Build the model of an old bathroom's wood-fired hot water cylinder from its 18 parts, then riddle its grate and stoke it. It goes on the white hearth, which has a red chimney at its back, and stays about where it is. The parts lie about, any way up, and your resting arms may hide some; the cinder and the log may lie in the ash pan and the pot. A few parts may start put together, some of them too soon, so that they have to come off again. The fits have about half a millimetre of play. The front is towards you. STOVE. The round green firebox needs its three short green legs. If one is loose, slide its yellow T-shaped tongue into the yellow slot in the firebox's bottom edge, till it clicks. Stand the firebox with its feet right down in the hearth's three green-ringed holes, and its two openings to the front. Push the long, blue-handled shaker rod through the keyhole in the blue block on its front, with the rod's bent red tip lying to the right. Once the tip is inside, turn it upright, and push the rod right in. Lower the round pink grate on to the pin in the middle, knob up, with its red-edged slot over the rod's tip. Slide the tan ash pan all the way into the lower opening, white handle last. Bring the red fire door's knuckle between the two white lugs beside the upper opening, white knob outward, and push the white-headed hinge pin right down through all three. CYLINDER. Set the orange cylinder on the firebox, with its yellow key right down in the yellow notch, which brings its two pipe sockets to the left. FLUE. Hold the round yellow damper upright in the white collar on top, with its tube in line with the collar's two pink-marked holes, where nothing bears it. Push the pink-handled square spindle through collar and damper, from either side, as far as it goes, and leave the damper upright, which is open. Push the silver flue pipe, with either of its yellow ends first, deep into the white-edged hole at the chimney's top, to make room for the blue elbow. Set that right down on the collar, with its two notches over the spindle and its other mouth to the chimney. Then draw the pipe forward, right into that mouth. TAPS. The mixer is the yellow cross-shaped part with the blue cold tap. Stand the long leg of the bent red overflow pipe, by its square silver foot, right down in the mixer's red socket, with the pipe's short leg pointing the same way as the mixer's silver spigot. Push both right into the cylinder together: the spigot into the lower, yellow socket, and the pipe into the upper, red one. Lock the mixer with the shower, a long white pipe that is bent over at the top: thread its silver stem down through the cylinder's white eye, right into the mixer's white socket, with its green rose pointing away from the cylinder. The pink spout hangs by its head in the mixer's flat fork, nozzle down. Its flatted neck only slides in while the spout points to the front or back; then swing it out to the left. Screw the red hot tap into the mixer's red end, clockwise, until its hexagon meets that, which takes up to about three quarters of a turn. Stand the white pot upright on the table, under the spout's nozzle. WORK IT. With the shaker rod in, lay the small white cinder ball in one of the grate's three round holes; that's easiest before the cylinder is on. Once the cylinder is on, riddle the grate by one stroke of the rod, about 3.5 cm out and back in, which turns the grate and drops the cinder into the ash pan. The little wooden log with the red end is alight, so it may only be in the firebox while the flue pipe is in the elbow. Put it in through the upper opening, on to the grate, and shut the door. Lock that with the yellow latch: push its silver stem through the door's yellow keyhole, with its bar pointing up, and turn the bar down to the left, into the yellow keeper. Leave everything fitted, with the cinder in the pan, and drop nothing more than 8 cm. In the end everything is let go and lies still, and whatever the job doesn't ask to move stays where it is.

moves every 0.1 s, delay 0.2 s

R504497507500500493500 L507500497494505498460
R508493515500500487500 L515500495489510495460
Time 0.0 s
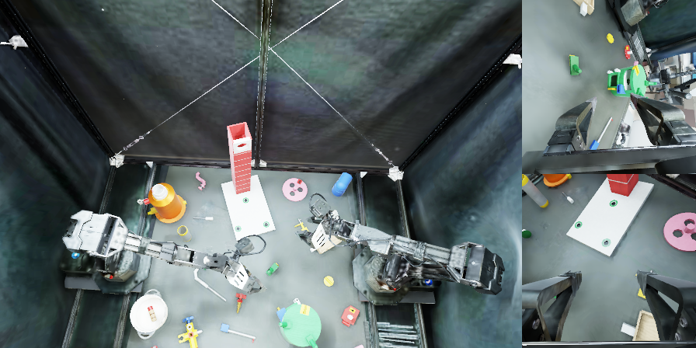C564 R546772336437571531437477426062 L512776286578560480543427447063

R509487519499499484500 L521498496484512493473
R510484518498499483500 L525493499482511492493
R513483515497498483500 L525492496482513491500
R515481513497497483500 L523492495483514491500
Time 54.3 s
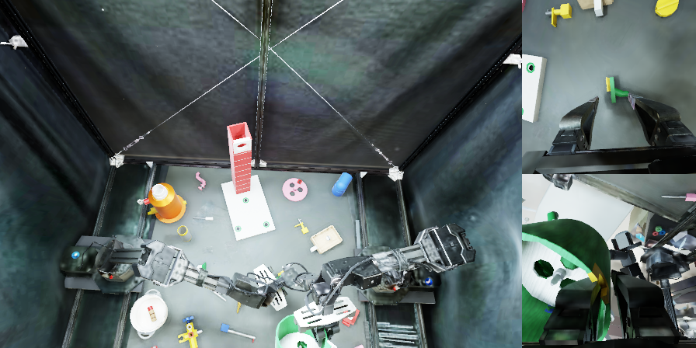C564 R549728244501579439405481475004 L527802295536586538553515416055

L490477486
L495488494
L496498498
L497497499
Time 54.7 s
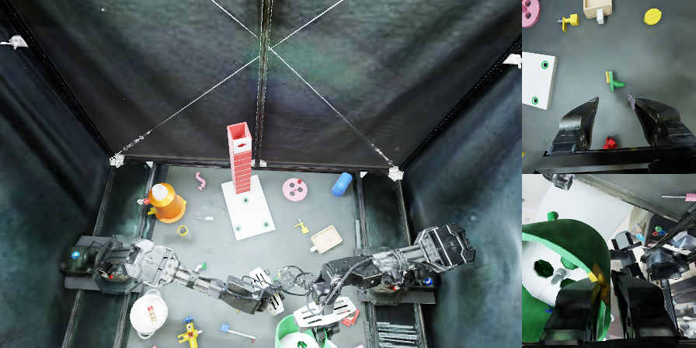C564 R549728244501579439405481475004 L525792291537585538552515416055

L497497498
L497497499
L497497499
L497497498
L497497498
L497497498
L498497498
L499498498
L499499498
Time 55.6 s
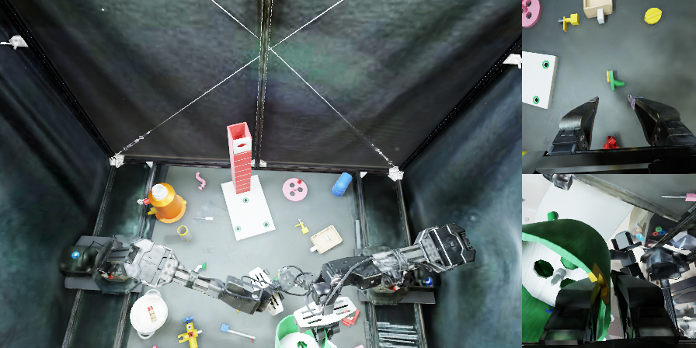C564 R549728244501579439405481475004 L524792291537585538552515416055

L499499498
L499499498
L500500498
L500500498
L500500498
L501499498
hold
L500499498
hold
L500499498
L500502501495493501507
L501504504489487501508
L504504507486483501500
L505505510485481501500
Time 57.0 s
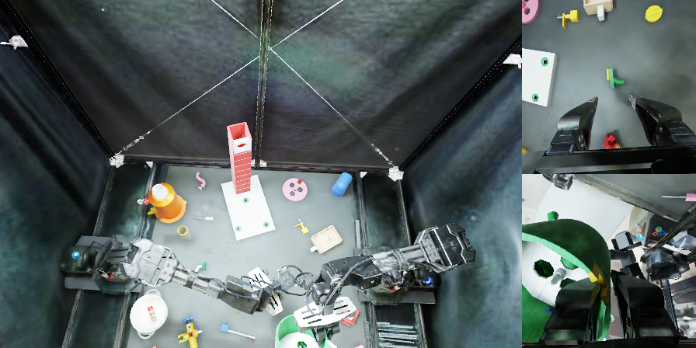C564 R549728244501579439405481475004 L523792290535587536554512417060

L503508510485480501500
L503508508485480501500
L504508508485481502500
L504508508485482502500
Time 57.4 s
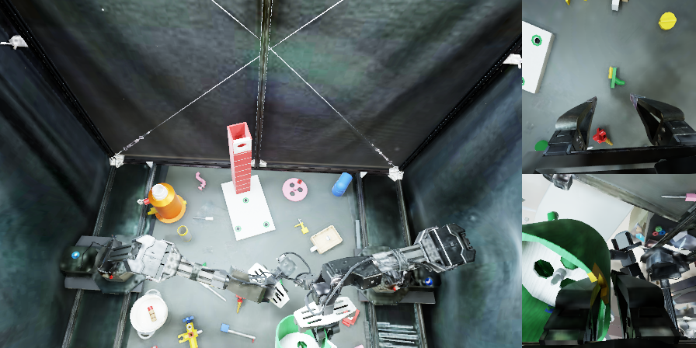C564 R549728244501579439405481475004 L524791292527593526571499429062

L503508509485481502500
L503508508485481501500
L504507508485481501500
L504508507485481502500
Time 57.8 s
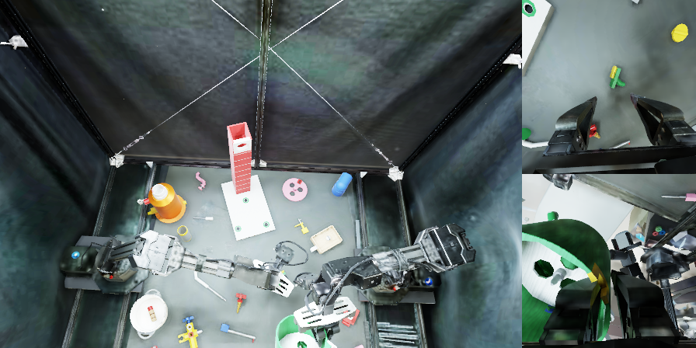C564 R549728244501579439405481475004 L524792293521597513584489447062

L505508507485481502500
L504507508485481502500
L503509508485482502500
L501511508485481502500
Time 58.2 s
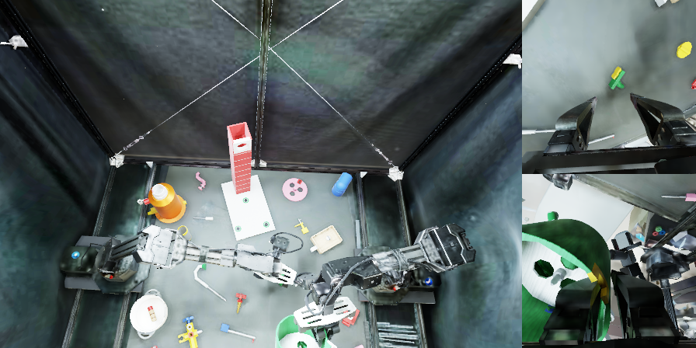C564 R549728244501579439405481475004 L524793295518598500593483469062

L501512508485481502500
L500511508484481503500
L501510507484481503500
L501510508485481503500
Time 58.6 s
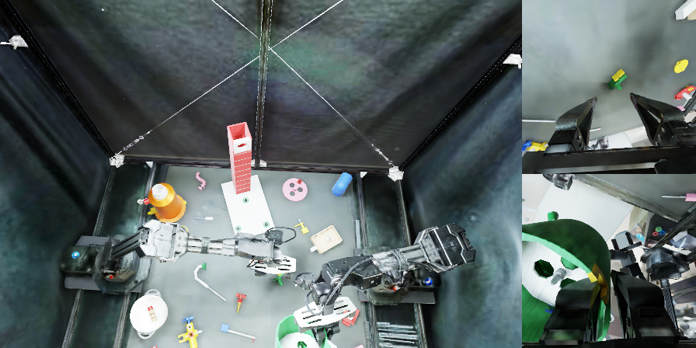C564 R549728244501579439405481475004 L525793296518597486598480492062

L501507507485481502500
L502503507484481501500
L502502508484481501500
L503501508484481501500
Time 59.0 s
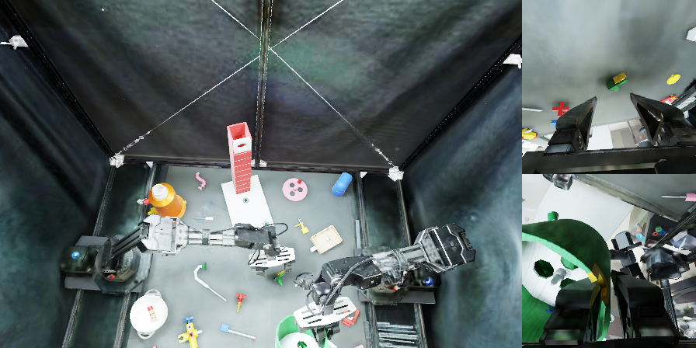C564 R549728244501579439405481475004 L526794298521594473597483516062

L503500508484481501500
L503499507484481501500
L502500508484480501500
L502500508484480501500
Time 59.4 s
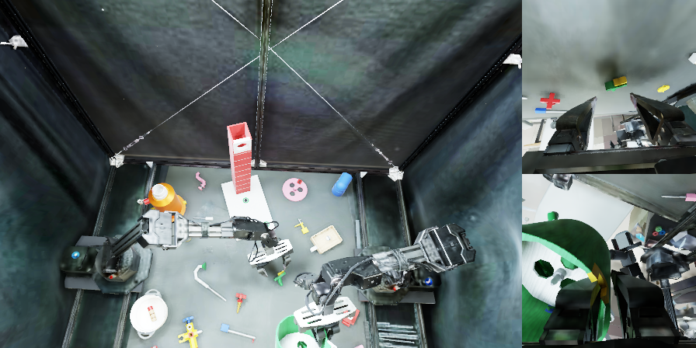C564 R549728244501579439405481475004 L526795299526588461592490539062

L503501506490487501500
L502502504495493501500
L501502502498497500500
hold
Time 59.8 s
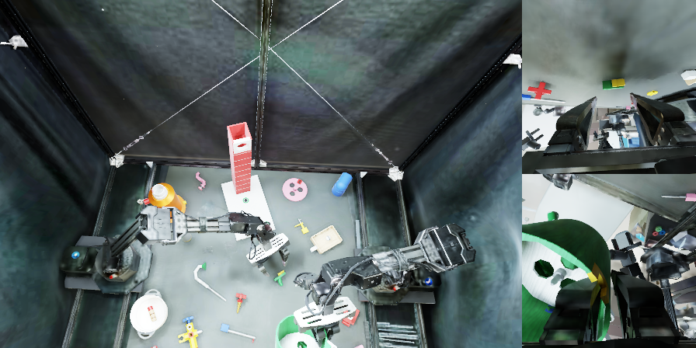C564 R549728244501579439405481475004 L527795301533582454584497555062

L501501502
hold
L500501502
L500501502
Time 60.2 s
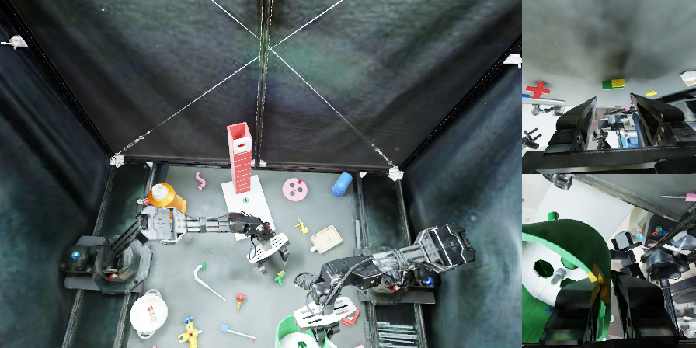C564 R549728244501579439405481475004 L527796301533582454583498556062

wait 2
L501500502
hold
L500501503
hold
L500501502
L504509497
L507515494
L507518492
L506519489
L507517489
L507515490499500501500
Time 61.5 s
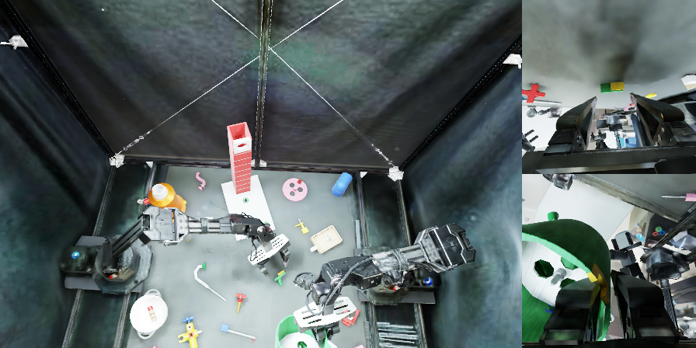C564 R549728244501579439405481475004 L528798300534582454582498557062

L506513492
L505512493
L505512493
L505513492
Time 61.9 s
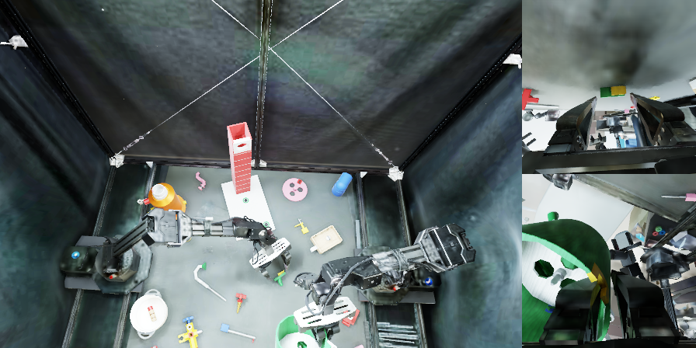C564 R549728244501579439405481475004 L530802298534582454582498557062

L503510495
L501506497
L501505498
L501505498
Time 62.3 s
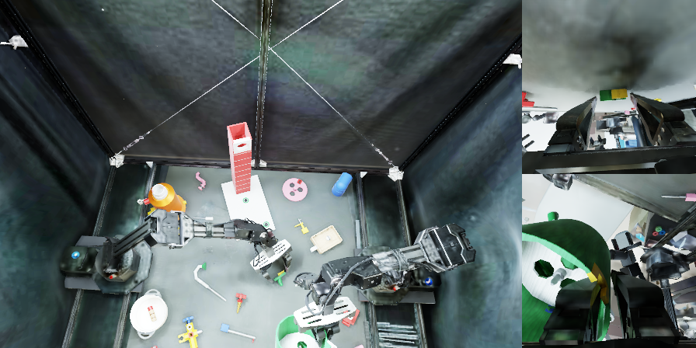C564 R549728244501579439405481475004 L530804297534582454582498557062

L501505498
L501505498
L501505498
L501504498
L501504498
L500503497
L500501498
hold
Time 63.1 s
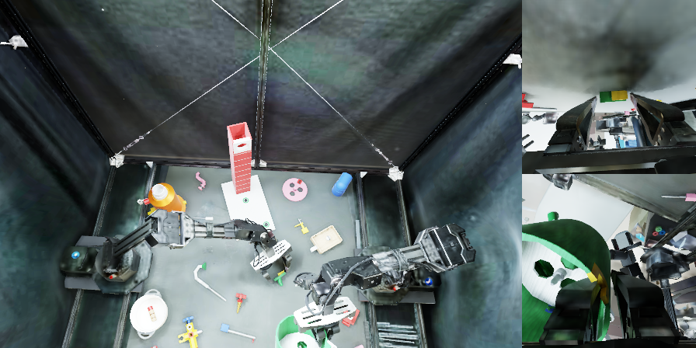C564 R549728244501579439405481475004 L530804297534582453582499557062

hold
L500501498
hold
hold
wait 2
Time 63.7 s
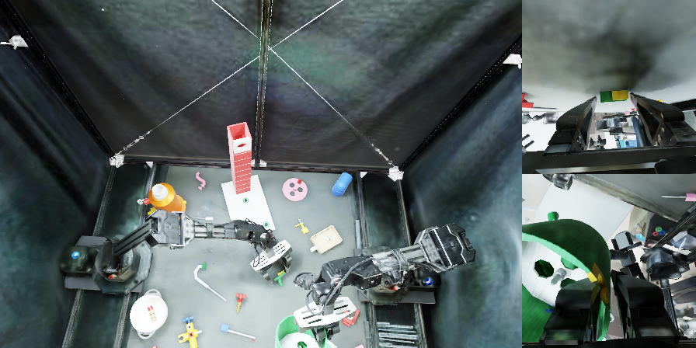C564 R549728244501579439405481475004 L530804297534582453582499557062

L500501500500500501460
L501500500500500500460
L500501500500500500460
L500500500500500500460
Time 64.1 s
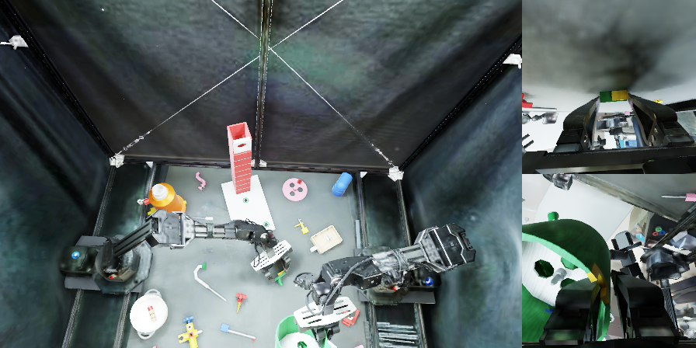C564 R549728244501579439405481475004 L531804297534582453582499557049

L499500500500501500460
hold
hold
hold
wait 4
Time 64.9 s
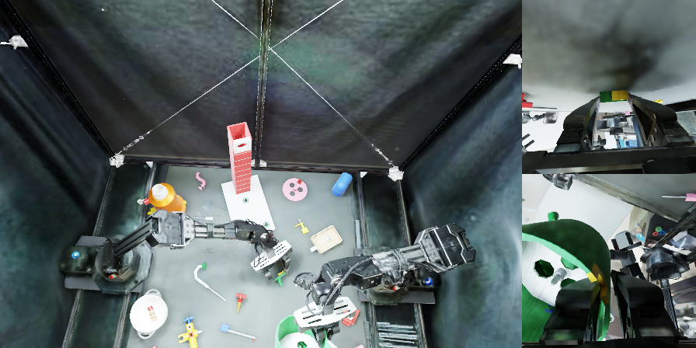C564 R549728244501579439405481475004 L531804297534582453582499557049

L501483501
L502467501
L501461500504503499490
L502460500508506498490
L500469499512510498490
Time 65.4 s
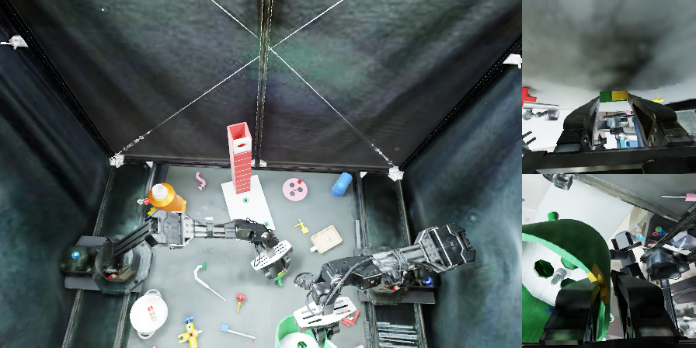C564 R549728244501579439405481475004 L530801296532582453583500556049

L498475498515513499490
L497479499516514499490
L496480499517515499490
L495480501517514499490
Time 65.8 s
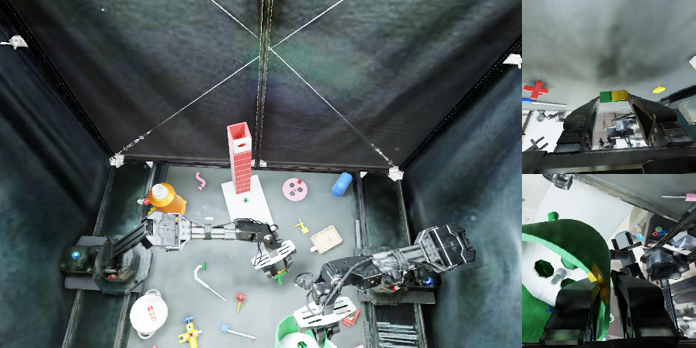C564 R549728244501579439405481475004 L529794296526588461590493544049

L494481501518514500490
L494481501518515499490
L494481501517515499490
L493482502517515499490
